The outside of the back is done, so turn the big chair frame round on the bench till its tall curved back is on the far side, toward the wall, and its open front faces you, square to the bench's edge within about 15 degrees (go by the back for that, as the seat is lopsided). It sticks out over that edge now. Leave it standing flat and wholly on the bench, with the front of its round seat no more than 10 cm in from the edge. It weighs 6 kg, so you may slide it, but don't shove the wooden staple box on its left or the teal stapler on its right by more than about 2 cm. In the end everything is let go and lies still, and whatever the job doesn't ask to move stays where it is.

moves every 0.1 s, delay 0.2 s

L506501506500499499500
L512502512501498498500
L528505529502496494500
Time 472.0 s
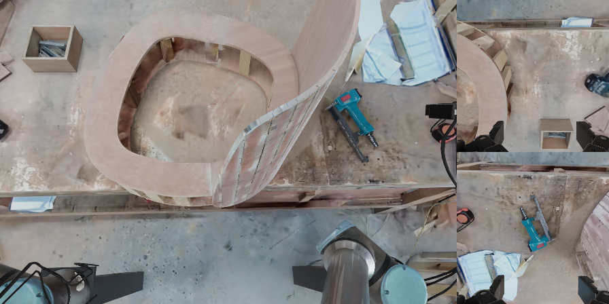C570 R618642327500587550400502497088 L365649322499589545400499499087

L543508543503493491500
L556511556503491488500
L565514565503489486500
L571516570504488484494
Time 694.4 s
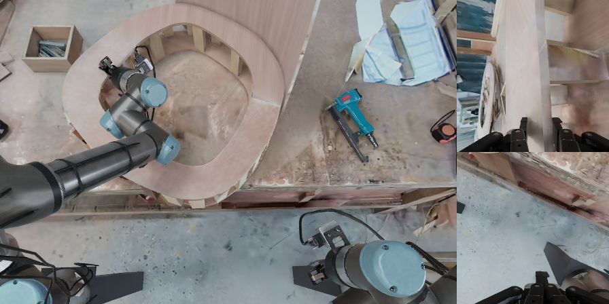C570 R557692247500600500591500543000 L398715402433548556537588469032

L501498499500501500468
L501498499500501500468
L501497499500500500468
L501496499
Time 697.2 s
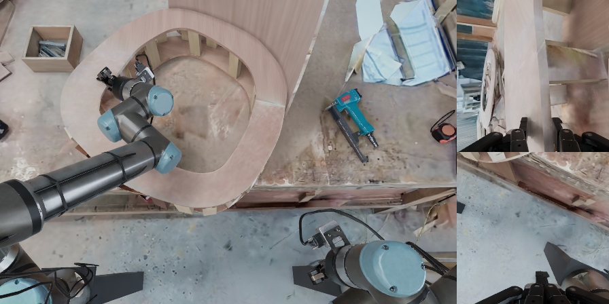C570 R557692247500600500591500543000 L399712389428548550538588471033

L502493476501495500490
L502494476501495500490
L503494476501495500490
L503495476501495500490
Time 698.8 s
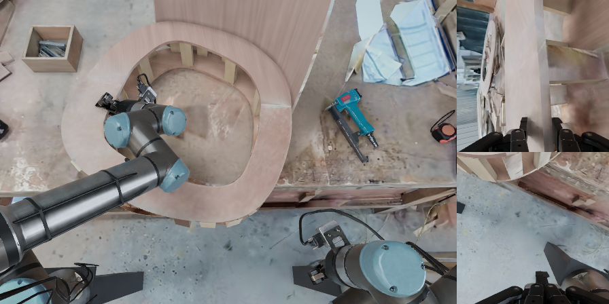C570 R557692247500600500591500543000 L402710364420547537541588478032

L507496476500495500490
L507495476500495500490
L507496477501495500490
L507496478501496500490
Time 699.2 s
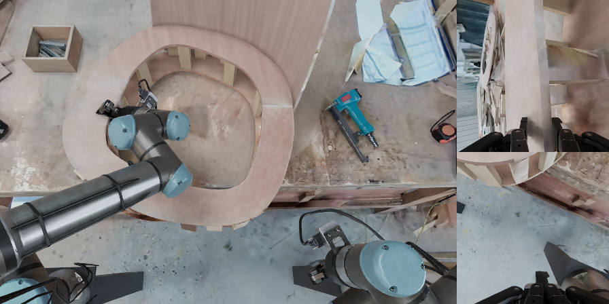C570 R557692247500600500591500543000 L404710358418547534542588480032

L506496481501496499490
L506496483501497499490
L505496488
L503496491
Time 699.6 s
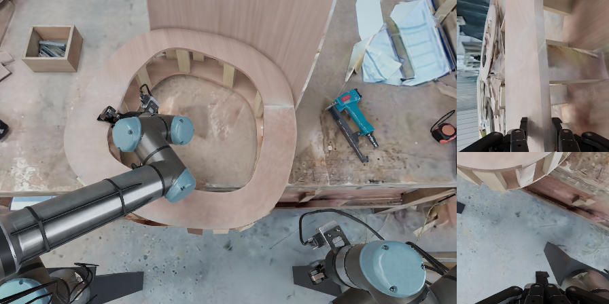C570 R557692247500600500591500543000 L405710353417546531543589481032

L502496494
L501497497
L500497498
L500497499
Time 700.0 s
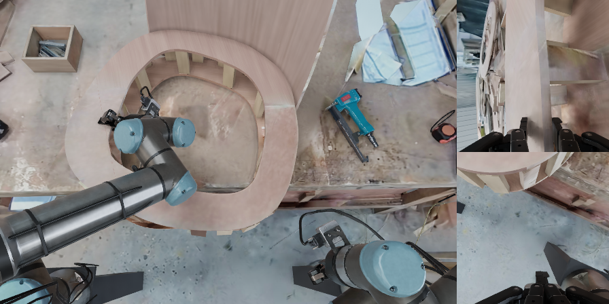C570 R557692247500600500591500543000 L406710350417547530544588483032

L500497499
L500497499
L500497500
L500497500
L500497500
L500497500
L500497500
L500497500
L500497500
L500497499
L500497498500499500490
L501497495
L502497492500498500490
L504496489500497500490
L505496486500497500490
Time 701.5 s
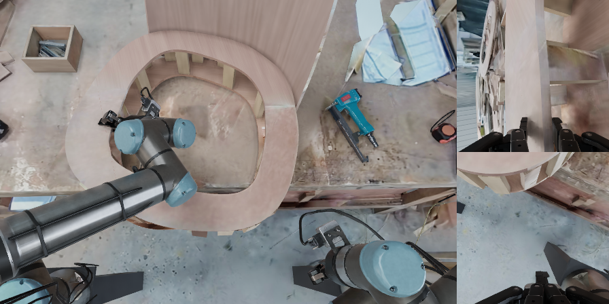C570 R557692247500600500591500543000 L407710349417547529544588483032

L507496483500496500490
L508497480500496500490
L508497479500496500490
L509497478500496500490
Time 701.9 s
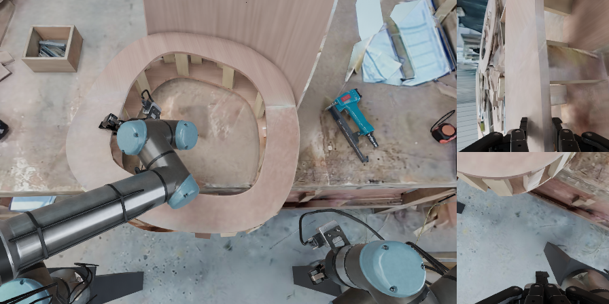C570 R557692247500600500591500543000 L408710346416547527544588484032

L509496477500495500490
L510496477500495500490
L510496477500495500490
L510496477500495500490
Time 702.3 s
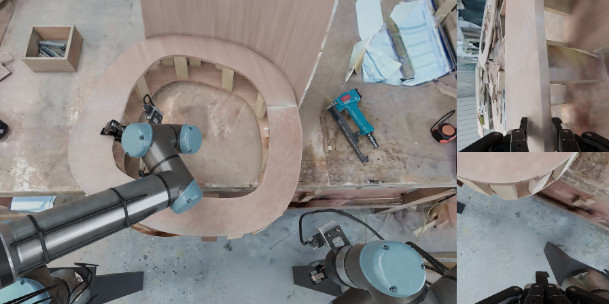C570 R557692247500600500591500543000 L409710342415547524544588485032

L510496477500495500490
L510497477500495500490
L511497477500495500490
L511497477500495500490
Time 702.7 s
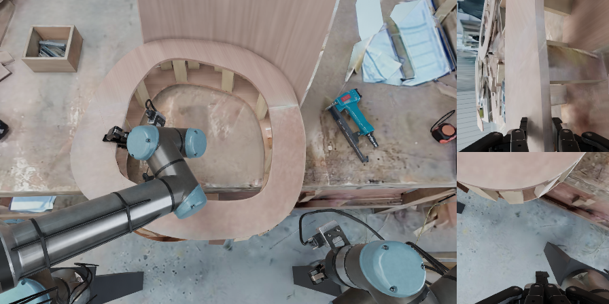C570 R557692247500600500591500543000 L412710336414547521545588487032

L511497477500495501490
L511497477500495501490
L511497477500495501490
L511497477500495500490
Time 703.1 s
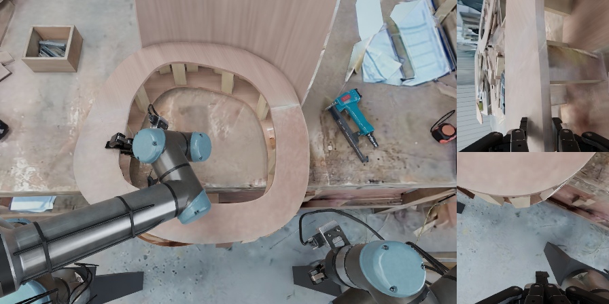C570 R557692247500600500591500543000 L415710330413547517546588489032

L512497477500496500490
L512497478500496500490
L512497478500495500490
L512497478500495500490
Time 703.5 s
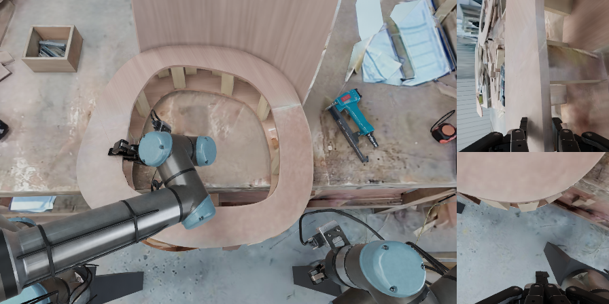C570 R557692247500600500591500543000 L417710325413547513546588491032

L513497478500495501490
L513497478500495501490
L513497478500495501490
L513497478500495500490
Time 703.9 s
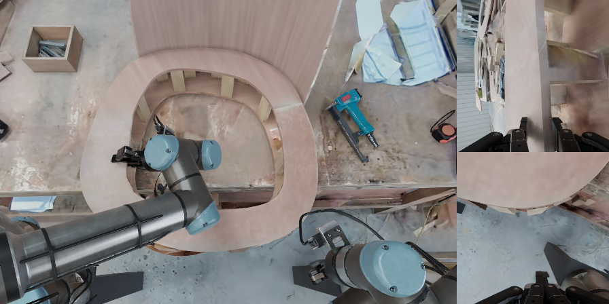C570 R557692247500600500591500543000 L420710319412547510547588493032

L514497478500495500490
L514497478500495500490
L514497478500495500490
L514497479500495500490
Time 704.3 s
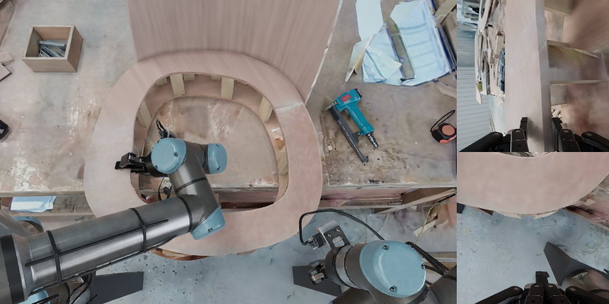C570 R557692247500600500591500543000 L424710314412547506547588495032

L514497479499495501490
L514497479499495501490
L514497479499495501490
L515496479500495501490
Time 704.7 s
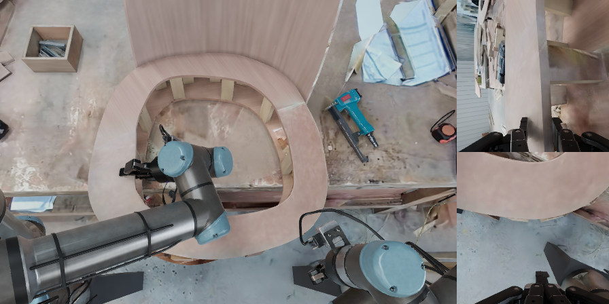C570 R557692247500600500591500543000 L427710310412547503547588497032

L515496479500495500490
L515496479500495500490
L515497480500495500490
L516497479500495500490
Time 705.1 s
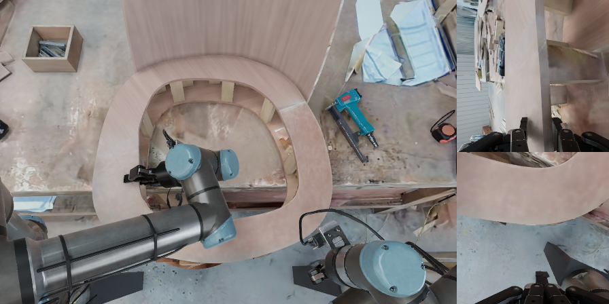C570 R557692247500600500591500543000 L430710305412547499547588498032

L516497480500495501490
L516497480500495501490
L516496480500495501490
L516496480499495501490
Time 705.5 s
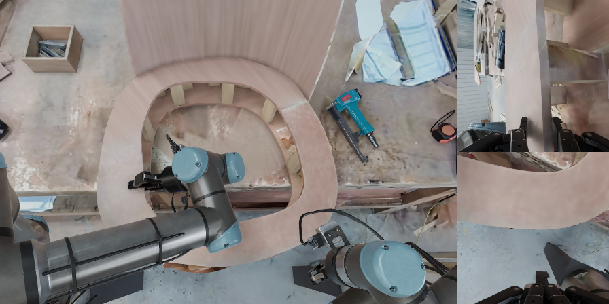C570 R557692247500600500591500543000 L434710300412547496547588500032

L516496480499496500490
L517497480499495500490
L516497481500496500490
L516497482500496500490
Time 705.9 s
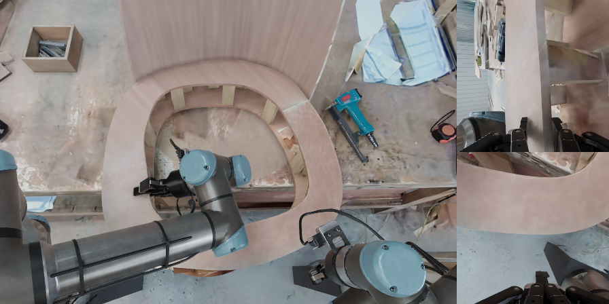C570 R557692247500600500591500543000 L438710295412547492547588502032

L514496484500496501490
L512496486500497501490
L509496489
L506497492
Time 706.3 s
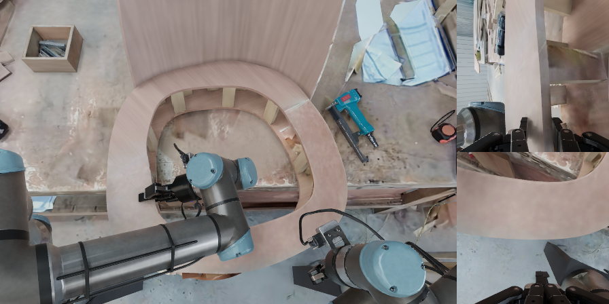C570 R557692247500600500591500543000 L442710291413547489547588504032

L503500494500499500490
L501504495
L499507495501499499490
L498509496
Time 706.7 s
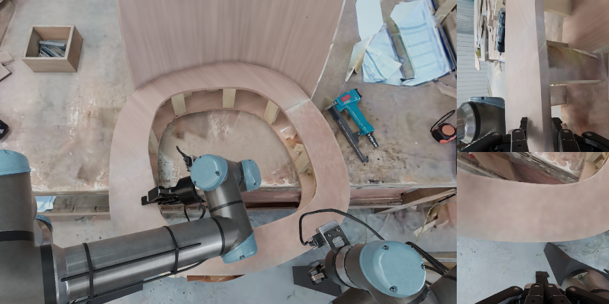C570 R557692247500600500591500543000 L444710289413547488547588505032

L498509497
L498508497501499499490
L498506498
L499505498
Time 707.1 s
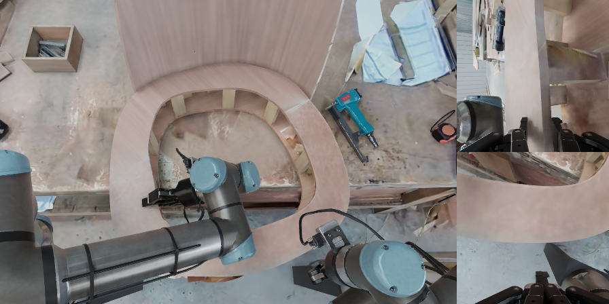C570 R557692247500600500591500543000 L444712289413548488548588506032

L499503499
hold
L499500499500500500514
L500499499500500500512
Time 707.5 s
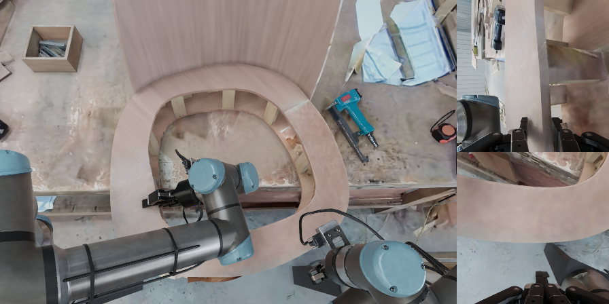C570 R557692247500600500591500543000 L444714288413548487548588506032

L500498499500500500522
L500498499500500500522
L500498499500500500520
L500500500500500500510
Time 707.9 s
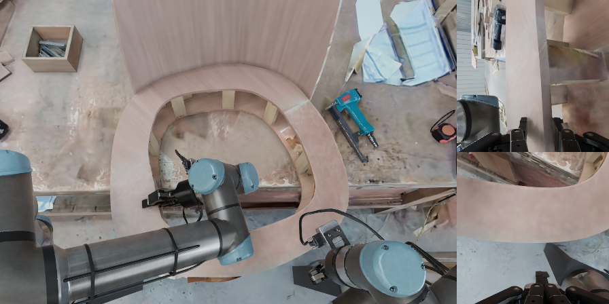C570 R557692247500600500591500543000 L444714288413548487548588506039

L500500500
hold
hold
hold
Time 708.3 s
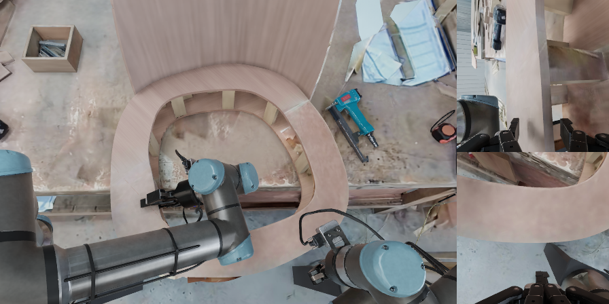C570 R557692247500600500591500543000 L444714288413548487548588506054

hold
L506496501
L512492502
L525479502
L537467503
L543456499501500495500
L545448496501500490500
L543446488502501482500
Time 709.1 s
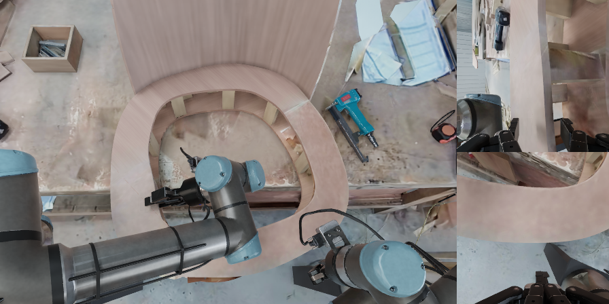C570 R557692247500600500591500543000 L449710289413548487548588506054

L540445482503501476500
L537448473504502471490
L536451466504502468490
R500502500 L534457457504502467477
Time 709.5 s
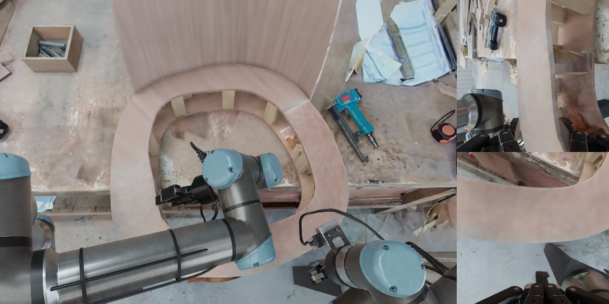C570 R557692247500600500591500543000 L458699287418556488556583507054

R500503501 L533462450504502466477
R500508502 L531471442504502466470
R500512503501499500500 L531479436504502466473
R500517505 L530490430504501466471
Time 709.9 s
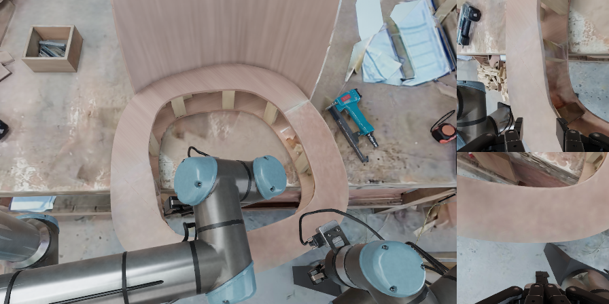C570 R557692247500600499591500543000 L468687277438578492578562508039

R500520506 L530500426504501466474
R501523506 L529513425504501466480
R501524507 L528524425504502467483
R501525507500499500500 L525537430503502468492
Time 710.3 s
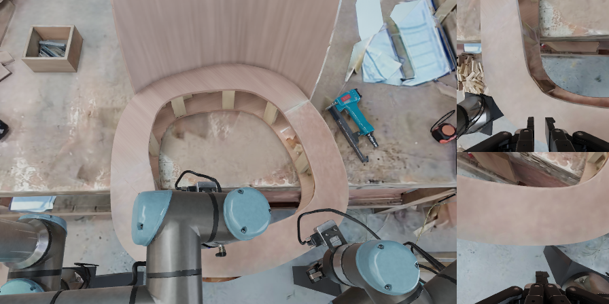C570 R557696248500600500590500543000 L475684261463593496592537509012

R501525507 L523548434503502469495
R501524506 L519554445502501476500
R501523506 L515557455501501484500
R500518504 L510549468500500491500
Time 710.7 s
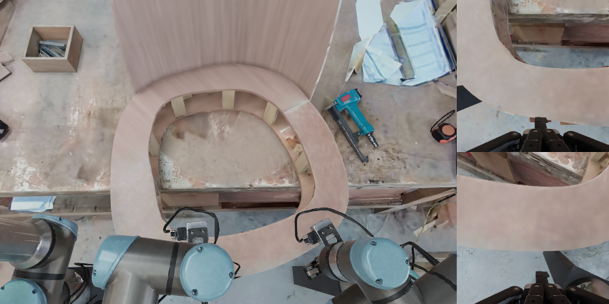C570 R557702249500600500590500544000 L481692244489599499599511508000

R500514504 L506540478500500495500
R500509502 L503527487
R500506501 L501517493
R500503501 L500509496
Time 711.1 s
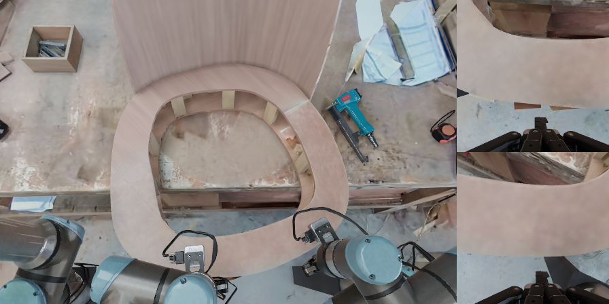C570 R558706250500600500590500544000 L484704235499600500600501508000

R500502501 L500505498
L500502499
hold
hold
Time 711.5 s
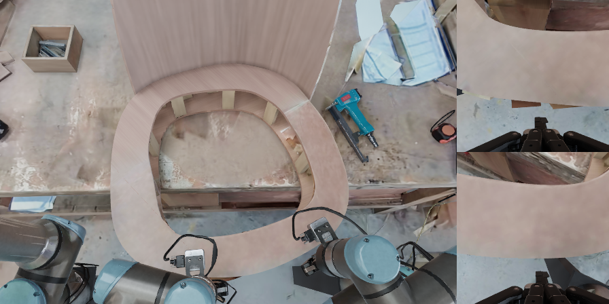C570 R558707251500600500590500544000 L485707234500600500600500508000

hold
hold
hold
hold
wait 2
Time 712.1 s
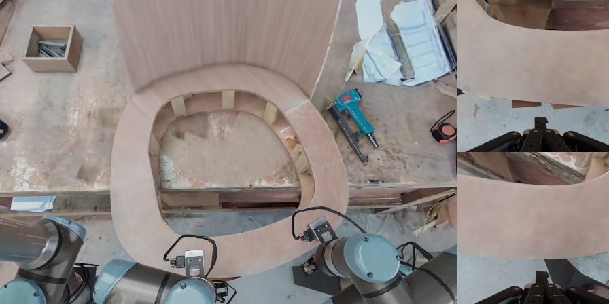C570 R558707251500600500590500544000 L484707234500600500600500508000

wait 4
R500503499 L497503499
R500506500 L495504499
R500512500 L491510499
R499517501 L488515498
R499520502 L488520499
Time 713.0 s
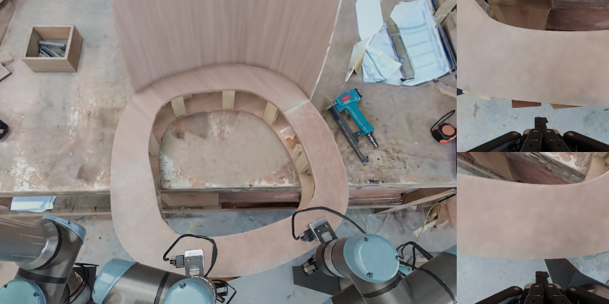C570 R558708251500600500590500544000 L484707234500600500600500508000

R499521503 L488523499
R498522503 L490525500
R498521503 L492526500
R498519504 L494525500
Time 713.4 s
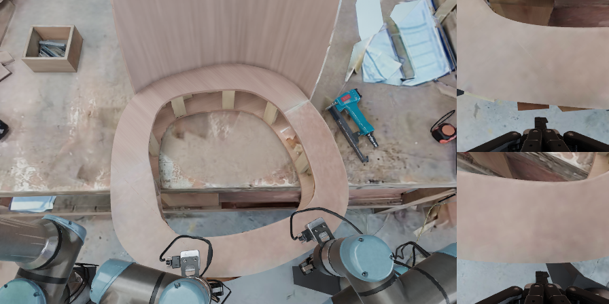C570 R557712251500600500590500544000 L482711234500600500600500508000

R498517503 L496525501
R499513503 L497520501
R499510502 L498516501
R499507502 L499511501
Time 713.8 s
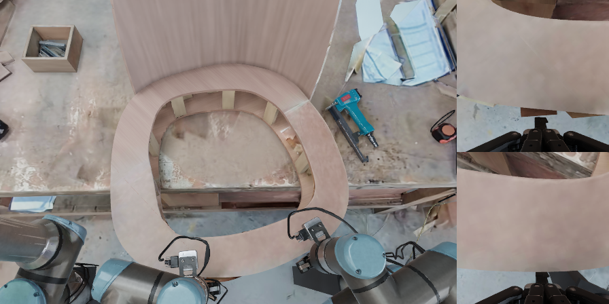C570 R557717252500600500590500544000 L480717234501600500600499508000

R500504501 L499507500
R500503501 L499505500
L499503500
L499502500
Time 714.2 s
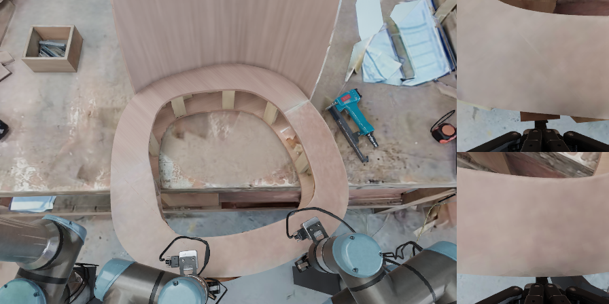C570 R557718252500600500590500544000 L480720234501600500600499508000

L499502500
hold
hold
hold
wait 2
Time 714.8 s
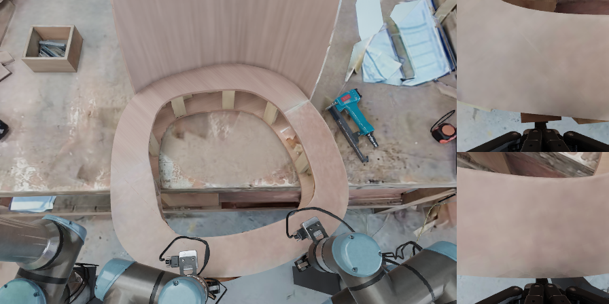C570 R557719253500600500590500544000 L480720234500600500600500508000

hold
R499499501 L500499502
R498499502 L500499503
R498499503 L500499504
R497499504 L500499504
R498499504 L500499504
R498499504 L500499504
R499498504 L500499504
R499498504 L500499504
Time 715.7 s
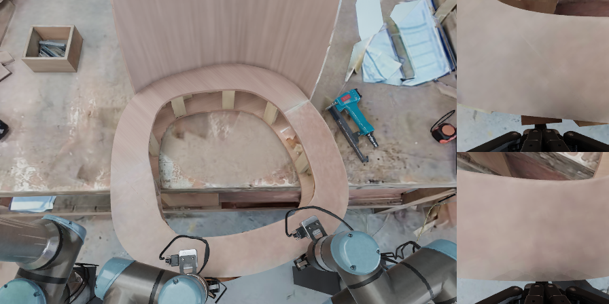C570 R556719253500600500590500544000 L480720235500600500600500508000

R499498504 L500499505
R499498504 L500498505
R498498505 L499498505
R498497505 L499498506
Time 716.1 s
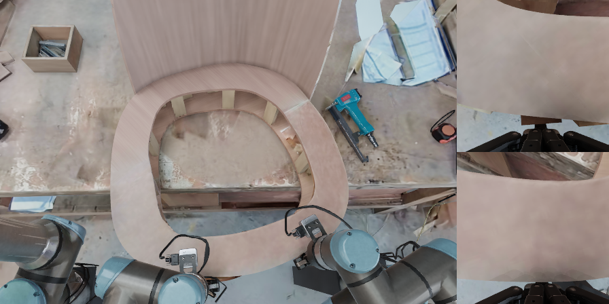C570 R556719254500600500590500544000 L480720235500600499600500508000

R498497506 L499498507
R498497507 L499498507
R498497508 L499498508
R498497509 L499498509
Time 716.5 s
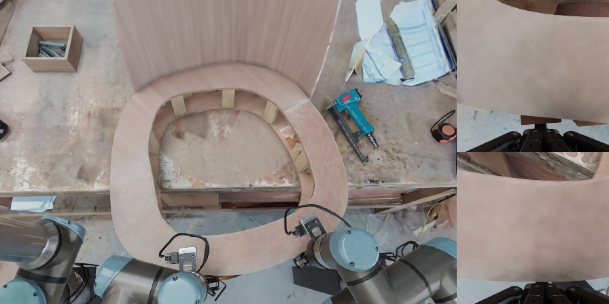C570 R556719254501600499590500544000 L479720236500600499600500508000

R497497510 L499498509
R497497510 L498498510
R497497511 L498498510
R497497511 L498498510
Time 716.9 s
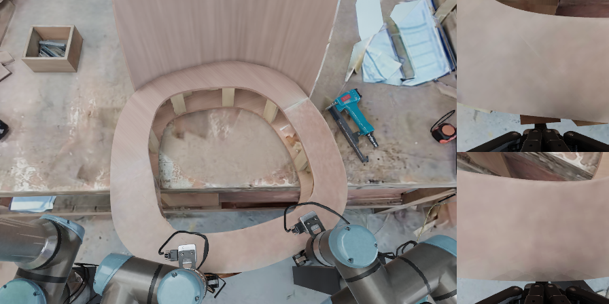C570 R556719256501600499590500544000 L479720237500600499600500508000

R497497511 L498498510
R497497511 L498499510
R497497511 L498499511
R497497511 L498499511
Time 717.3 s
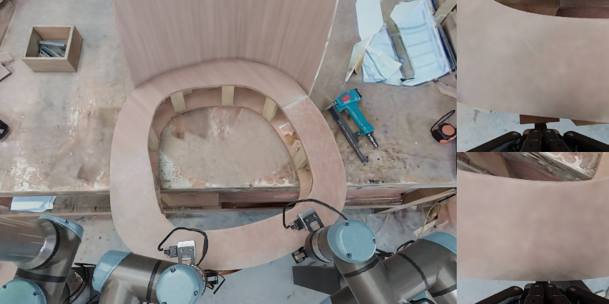C570 R555719258501600499590500544000 L479720239500600500600500508000

R497497511 L498499511
R497497511 L498499511
R497497511 L498498511
R497497511 L498498510
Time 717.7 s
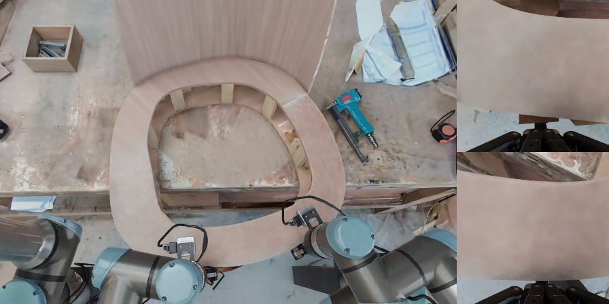C570 R555718260501600499590500544000 L478720241500600499600500508000

R497497511 L498498510
R497497512 L498498510
R497497512 L498498510
R497497512 L498498511
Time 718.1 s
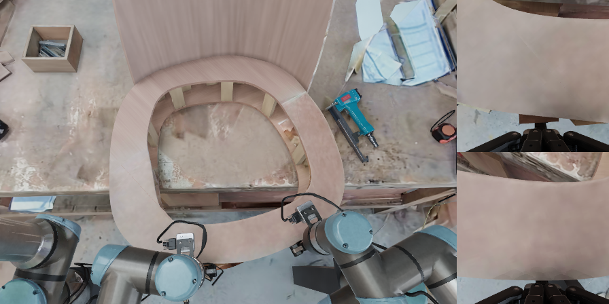C570 R554718261501600499590500544000 L478719243500600499600500508000

R497497512 L498498511
R497497512 L498498510
R497497511 L498498510
R497497511 L498498510
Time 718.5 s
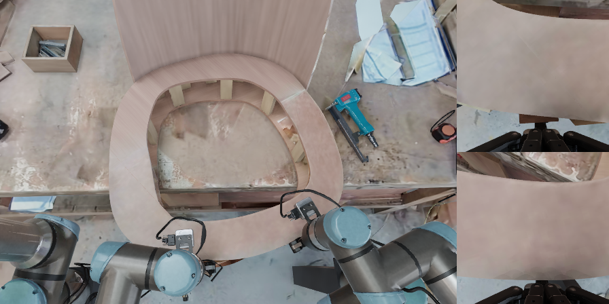C570 R554718264501600499590500544000 L477719246500600500600500508000

R496496511 L498498510
R496496511 L498498510
R496496512 L498498511
R497497512 L499498511
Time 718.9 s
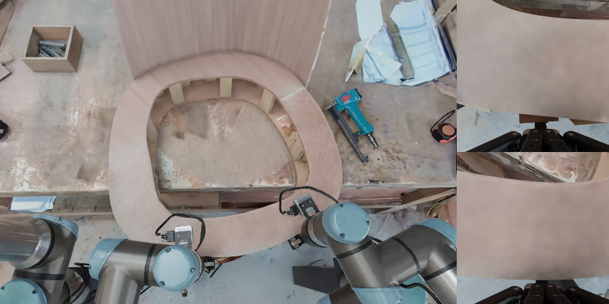C570 R554718266501600499590500544000 L477719248500600500600500508000

R500500500500500500500 L500500500
R500500500 L500500500
L502500494
L501500493
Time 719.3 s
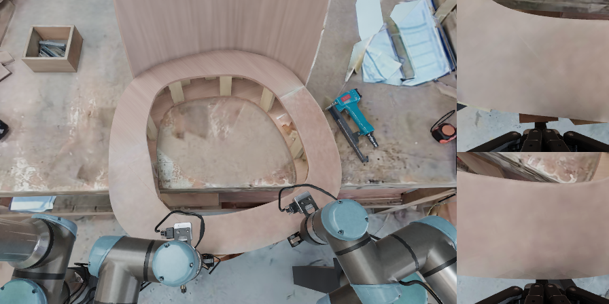C570 R553718267501600499590500544000 L476719249500600499600500508000

L501500494
L501500496
hold
hold
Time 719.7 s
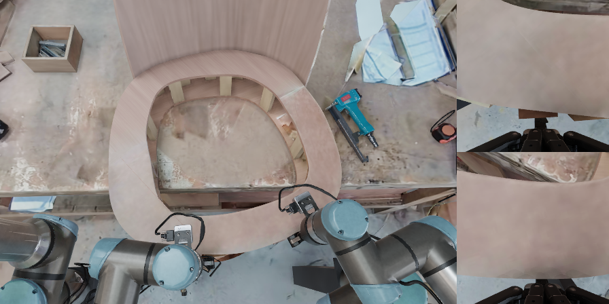C570 R553718267501600499590500544000 L476719248500600500600500508000

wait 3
R500501500 L500502501
R500503500 L500505501
R500504501 L499507501
R499504502 L499509502
R499503503 L499507503
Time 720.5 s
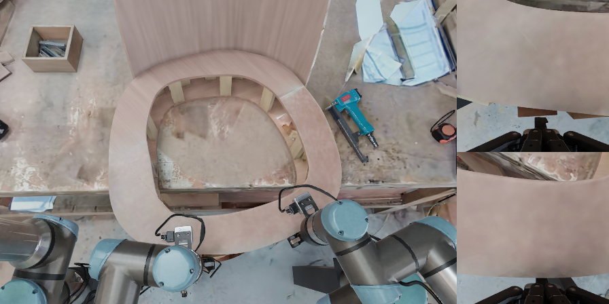C570 R553718267501600499590500544000 L477719247500600500600500508000

R498502503 L499505504
R499501503 L500503504
R499501503 L500502504
R499500503 L500501503
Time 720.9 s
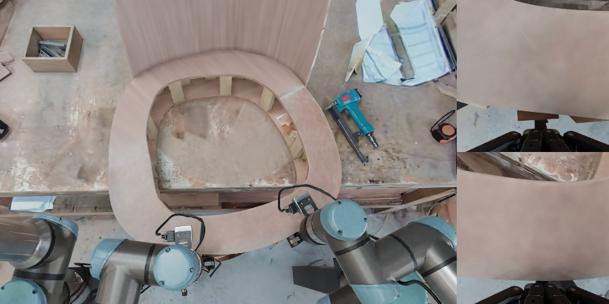C570 R553719267501600499590500544000 L477721248500600500600500508000

R499500503 L500501502
R500500500 L500500500
hold
hold
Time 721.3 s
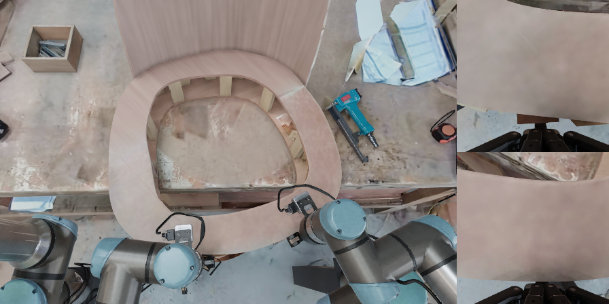C570 R553719267501600499590500544000 L476721248500600500600500508000

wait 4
L500500501
R500499501
R500499502 L500499502
R500499502 L500499502
R500499502 L500499502
R499499503 L500499502
R499498503 L500499503
R499498504 L499498503
R499498506 L499498504
R499497507 L499498505
R498497508 L499498506
